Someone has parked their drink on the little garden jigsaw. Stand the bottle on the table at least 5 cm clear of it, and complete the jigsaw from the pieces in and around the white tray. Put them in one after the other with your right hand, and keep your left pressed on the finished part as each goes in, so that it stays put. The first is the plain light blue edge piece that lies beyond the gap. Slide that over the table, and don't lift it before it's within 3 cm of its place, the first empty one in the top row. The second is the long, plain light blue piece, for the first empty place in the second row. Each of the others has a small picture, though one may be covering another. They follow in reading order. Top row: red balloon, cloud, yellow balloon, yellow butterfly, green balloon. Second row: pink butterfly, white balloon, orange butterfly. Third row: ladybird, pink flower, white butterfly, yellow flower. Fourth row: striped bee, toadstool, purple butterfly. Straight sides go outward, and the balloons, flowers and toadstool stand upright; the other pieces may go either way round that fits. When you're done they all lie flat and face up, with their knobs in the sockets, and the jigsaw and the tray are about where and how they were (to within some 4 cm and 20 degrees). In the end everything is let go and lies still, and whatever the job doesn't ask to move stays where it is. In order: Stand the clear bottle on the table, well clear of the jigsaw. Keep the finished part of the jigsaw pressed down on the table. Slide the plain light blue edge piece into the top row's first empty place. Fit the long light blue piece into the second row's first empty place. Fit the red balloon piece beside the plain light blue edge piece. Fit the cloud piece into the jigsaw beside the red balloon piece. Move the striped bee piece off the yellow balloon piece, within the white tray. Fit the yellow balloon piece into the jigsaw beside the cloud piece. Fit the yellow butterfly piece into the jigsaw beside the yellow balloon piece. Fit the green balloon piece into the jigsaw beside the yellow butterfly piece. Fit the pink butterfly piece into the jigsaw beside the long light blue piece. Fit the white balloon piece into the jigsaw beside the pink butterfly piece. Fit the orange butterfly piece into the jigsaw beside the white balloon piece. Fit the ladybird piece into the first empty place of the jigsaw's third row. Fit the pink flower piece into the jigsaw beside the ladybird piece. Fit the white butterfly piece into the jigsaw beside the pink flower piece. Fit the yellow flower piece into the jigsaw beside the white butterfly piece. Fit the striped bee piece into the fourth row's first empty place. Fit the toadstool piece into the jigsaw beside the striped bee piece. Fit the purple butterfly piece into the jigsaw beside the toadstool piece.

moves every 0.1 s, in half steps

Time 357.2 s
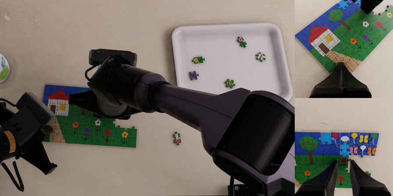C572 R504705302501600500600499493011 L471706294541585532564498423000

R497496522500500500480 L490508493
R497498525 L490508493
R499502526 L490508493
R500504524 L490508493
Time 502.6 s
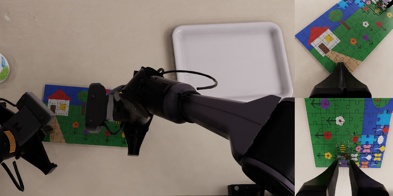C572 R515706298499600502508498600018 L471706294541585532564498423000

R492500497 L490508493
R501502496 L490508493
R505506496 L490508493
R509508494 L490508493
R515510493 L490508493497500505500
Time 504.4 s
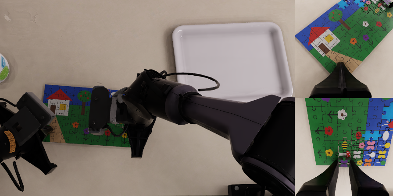C572 R517707297501600501509499600018 L471706294541585532564498423000

L490508493
R500500500500500500514 L488508492497500505500
R500500500500500500505 L490508490497500505500
L491508492497500505500
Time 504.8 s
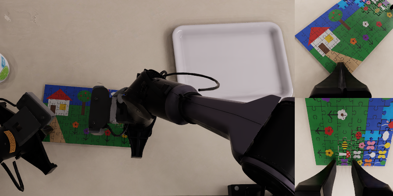C572 R517707297501600501509499600025 L471706294541585532564498423000

L490508493495498504500
L490508493495498504500
L490508493495498504500
L491508492
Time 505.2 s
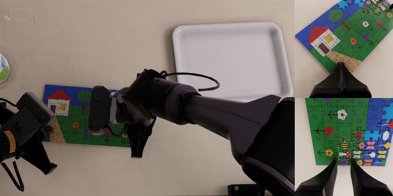C572 R517707297501600501509499600023 L471706294541585532564498423000

R499492502 L491508492
R500482500 L491508492497500505500
R500484500 L490508493
R499488502 L490508493
R499494502 L490508493
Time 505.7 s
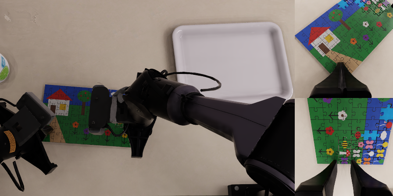C572 R517705297500600501509499600023 L471706294541585532564498423000

R499494502 L490508493
R499494502 L491508492
R499494502 L491508492
R498494503 L490508493
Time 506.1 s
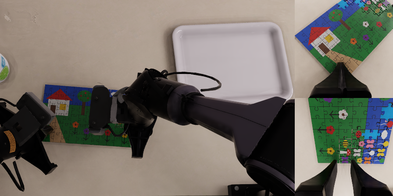C572 R517705297501600501509499600023 L471706294541585532564498423000

R498496503 L490508493
R498498503 L490508493
L491508492
L491508492
L490508493
L490508493
R500484500 L490508493
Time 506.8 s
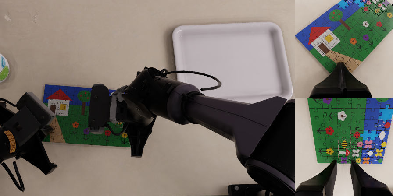C572 R517705297500600501509499600023 L471706294541585532564498423000

R500468500 L491508492
R512452501501500498537 L491508492
R526446501501500498537 L490508493
R536444501499500497523 L490508493
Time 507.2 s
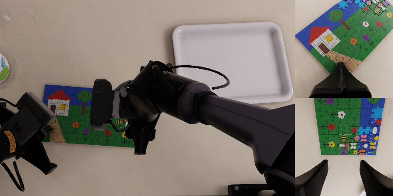C572 R519697298500600501509499600058 L471706294541585532564498423000

R542444500499500497505 L490508493
R531464497 L491508492
R517484497 L491508492
R508500496 L490508493
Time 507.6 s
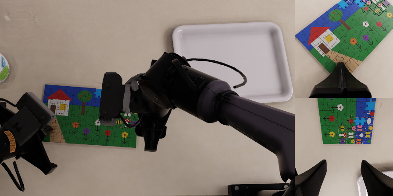C572 R522690298500600501510499599060 L471706294541585532564498423000

R507504497 L490508493495500504500
R506504499 L490508493495500504500
R504504498 L491508492
R504504498 L491508492497500505500
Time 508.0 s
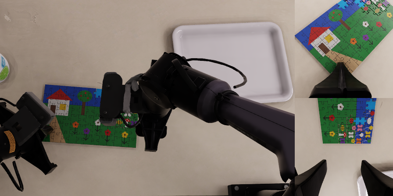C572 R522690298500600501509499600060 L471706294542585532564498423000

R504504498 L491508492497500505500
R504504498 L490508493497500505500
R502502497 L490508493
L490508493
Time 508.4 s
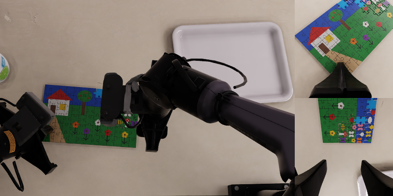C572 R523690298501600501509499600060 L471706294541585532564498423000

L491508492
L491508492497500505500
L490490493
L490472493
L488448489503498495540
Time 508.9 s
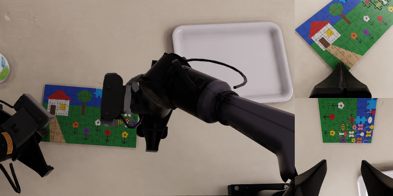C572 R523690298501600501509499600060 L468705292537588529564498423006

L500418500516498480540
L515394513529498464540
L519388515533498460528
L518418513523498470515
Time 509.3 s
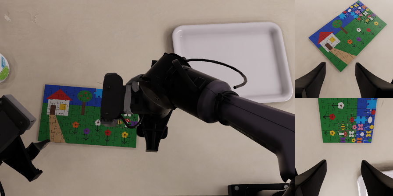C572 R523690298501600501509499600060 L467693291548579538565498424057

L516448511515500481505
L515466510511500488500
L516472511510500490500
L516474511510500490500
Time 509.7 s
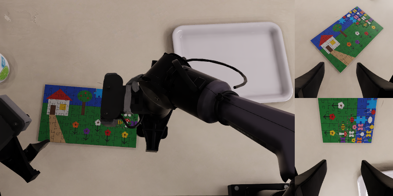C572 R523690298501600501509499600060 L467691291549578540565498424059

L516472511510500490500
L516474511508500488500
L515478510507500490500
L512484508505500493500
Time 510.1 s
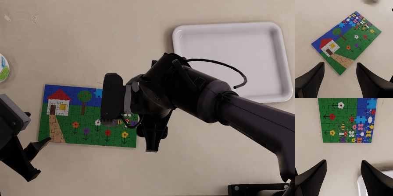C572 R523690298501600501509499600060 L468689292551575542565498424059

L508488506
L505492503
L503496502
hold
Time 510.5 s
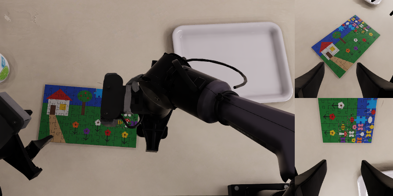C572 R523690298501600501509499600060 L469688293553574542565498424059

hold
hold
hold
hold
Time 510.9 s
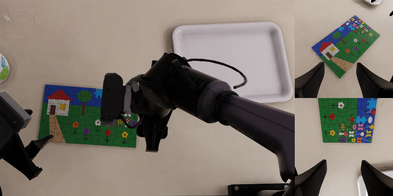C572 R523690298501600501509499600060 L469688293553574542565498424059

hold
hold
hold
hold
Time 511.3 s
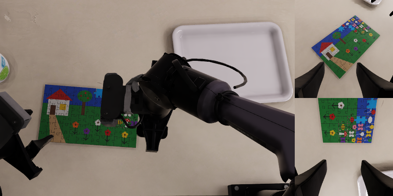C572 R523690298501600501509499600060 L469688293553574542565498424059

hold
hold
hold
hold
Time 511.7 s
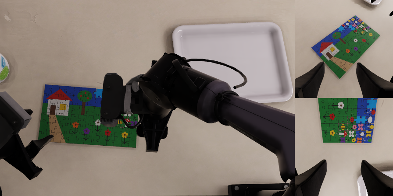C572 R523690298501600501509499600060 L469688293553574542565498424059

hold
hold
hold
hold
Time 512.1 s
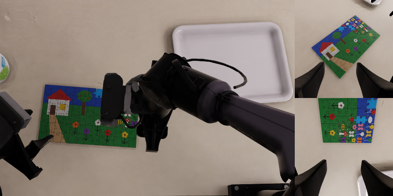C572 R523690298501600501509499600060 L469688293553574542565498424059

done
